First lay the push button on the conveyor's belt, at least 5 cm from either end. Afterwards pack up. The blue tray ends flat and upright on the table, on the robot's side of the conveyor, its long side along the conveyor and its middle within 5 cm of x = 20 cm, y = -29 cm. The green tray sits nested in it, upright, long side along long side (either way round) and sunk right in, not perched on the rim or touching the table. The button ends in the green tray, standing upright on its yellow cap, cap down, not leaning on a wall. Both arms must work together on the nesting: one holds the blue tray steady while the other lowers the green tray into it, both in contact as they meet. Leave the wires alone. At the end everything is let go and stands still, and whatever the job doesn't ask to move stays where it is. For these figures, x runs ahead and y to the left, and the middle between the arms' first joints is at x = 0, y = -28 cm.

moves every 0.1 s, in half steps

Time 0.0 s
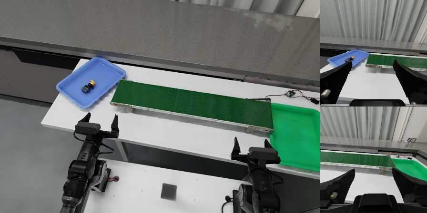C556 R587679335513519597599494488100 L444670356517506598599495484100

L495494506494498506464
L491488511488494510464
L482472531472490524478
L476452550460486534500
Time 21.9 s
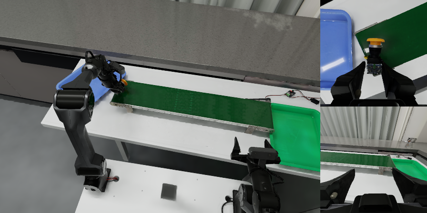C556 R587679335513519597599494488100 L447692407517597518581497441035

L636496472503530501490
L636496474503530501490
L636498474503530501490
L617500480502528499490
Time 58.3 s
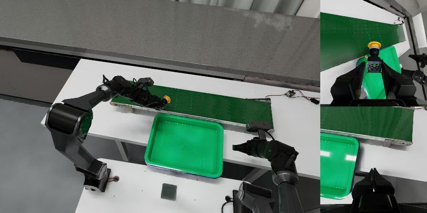C556 R588693334501588548600501497000 L498684379570570512567441455035

L548496418407430490490
L549502428405430492490
L552508444406428494490
L553512456405428497490
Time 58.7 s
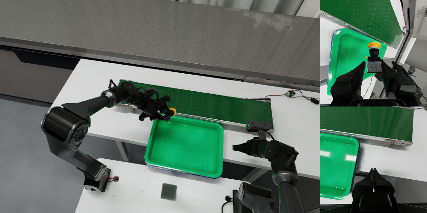C556 R588693334501588548600501497000 L508683362572569500567430523035

L556518470406428500490
L559526479404426503490
L561532487404426507490
L564532490406424509490
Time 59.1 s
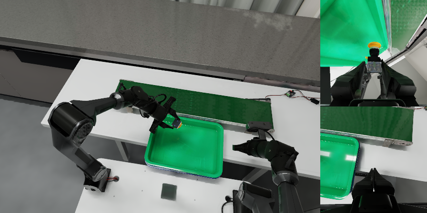C556 R588693334501588548600501497000 L515685355572568492552453571035

L560536492412428513490
L558540490416434514490
L539546498443452512490
L525550505466470506490
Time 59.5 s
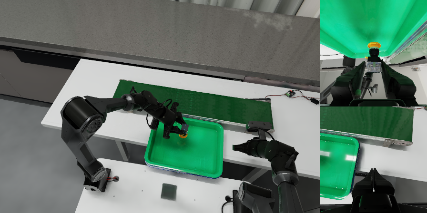C556 R588693334501588548600501497000 L524691350572568486524495597035

L514542510487484504490
L507538510493490504490
L502528508497494503490
L500522506
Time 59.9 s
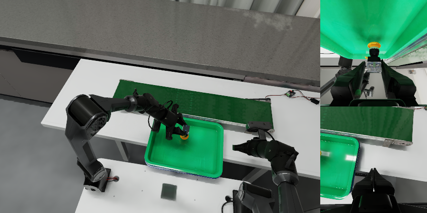C556 R588693334501588548600501497000 L525694351572568487519499598035

L499518504
L499516504
L500516506
L499516504
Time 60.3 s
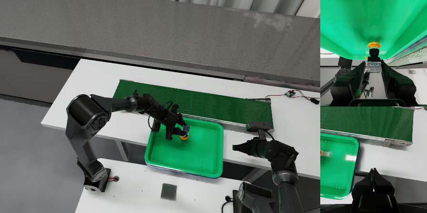C556 R588693334501588548600501497000 L525695351572568487519499598035

L499512504
L501506504
hold
hold
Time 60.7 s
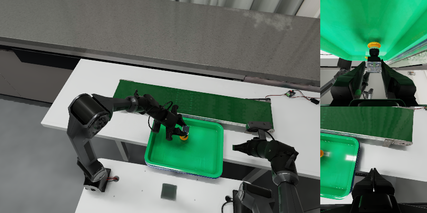C556 R588693334501588548600501497000 L525696351571569487518500598035

hold
hold
L500504500
L500510500
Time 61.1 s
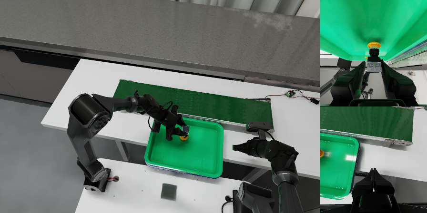C556 R588693334501588548600501497000 L525696352572569487518500598035

L500512500
L499514498
L499516498
L499516496
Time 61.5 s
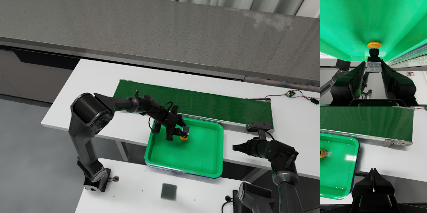C556 R588693334501588548600501497000 L525698352572569488517500599035

L499516496
L498516494
L498516494
L498512494
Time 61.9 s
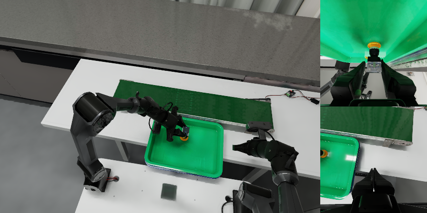C556 R588693334501588548600501497000 L525700352572568488516500599035

L500500500500500500490
L500500500
hold
hold
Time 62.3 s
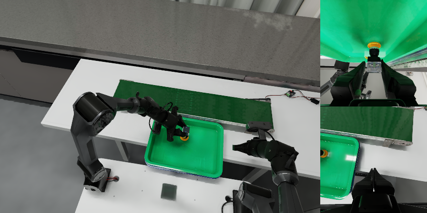C556 R588693334501588548600501497000 L526700352572568488516500599035

hold
L499502498502502499514
L499502498502502499508
L499502498502502499505
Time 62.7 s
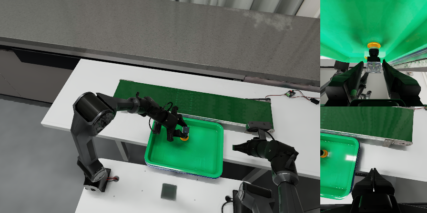C556 R588693334501588548600501497000 L526700353572568489516500599044

hold
hold
hold
hold
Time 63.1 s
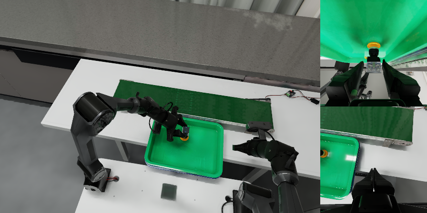C556 R588693334501588548600501497000 L526700353572568489516499599043

L499500498498500501527
L499500498498500501527
L499500498498500501515
hold
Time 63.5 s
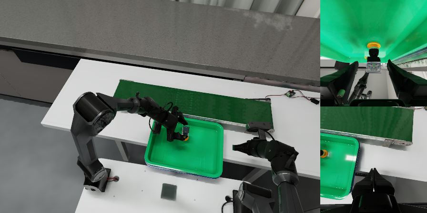C556 R588693334501588548600501497000 L526700353572568489516499599069

hold
hold
hold
L492494500
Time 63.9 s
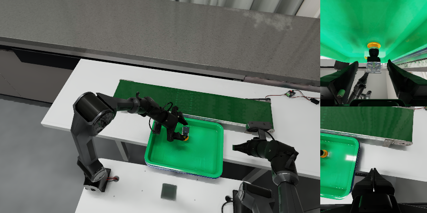C556 R588693334501588548600501497000 L526700353572568489516500599069

L486486502
L468470506
L454454508
L443442512503500497500
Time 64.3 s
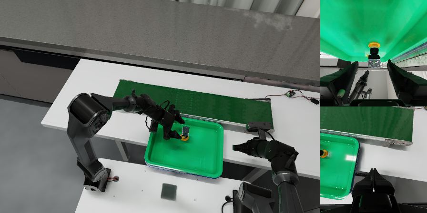C556 R588693334501588548600501497000 L521696353572568488516500599069

L438442511505500494500
L434446510508500491500
L432452511510500486500
L447464511510502486500
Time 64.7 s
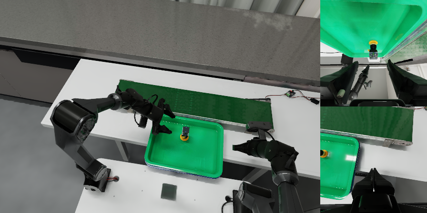C556 R588693334501588548600501497000 L510688355575565490516496599069

L463474508511502488500
L482484504506500492500
L494490502
L499494503
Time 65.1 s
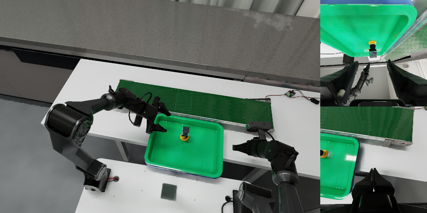C556 R588693334501588548600501497000 L507686356576564492517492598069

L501494502
L501494502
L503494501
L503494501
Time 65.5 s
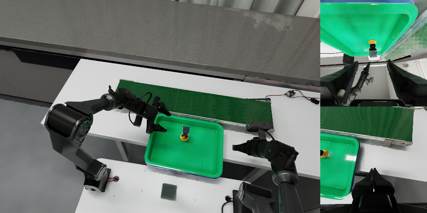C556 R588693334501588548600501497000 L507686356577563492517492598069

L501496502
hold
hold
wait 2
R500500500500500500540
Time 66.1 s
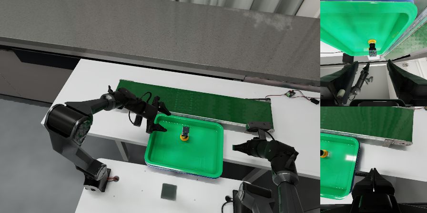C556 R588693334501588548600501497006 L507686356578562492516492598069

R500500500500500500540
R500500500500500500540
R500500500500500500529
R500500500500500500515
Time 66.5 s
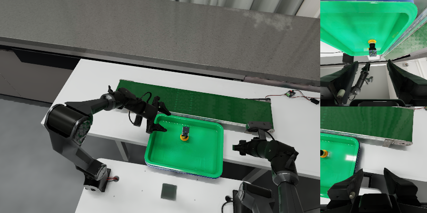C556 R588693334501588548600501497057 L507686356578562492516492598069

R500500500500500500505
hold
hold
hold
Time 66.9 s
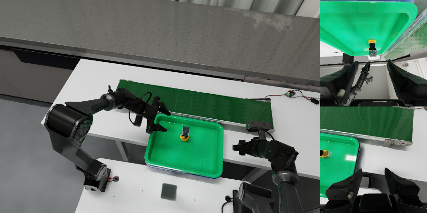C556 R588693334501588548600501497059 L507686356578562492516492598069

hold
hold
hold
hold
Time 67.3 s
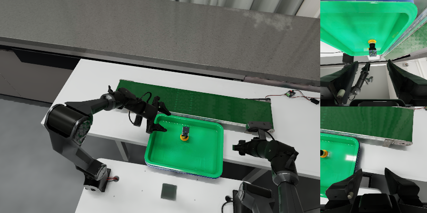C556 R588693334501588548600501497059 L507686356578562492516492598069

hold
hold
hold
hold
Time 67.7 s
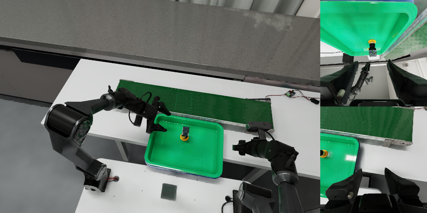C556 R588693334501588548600501497059 L507686356578562492516492598069

done
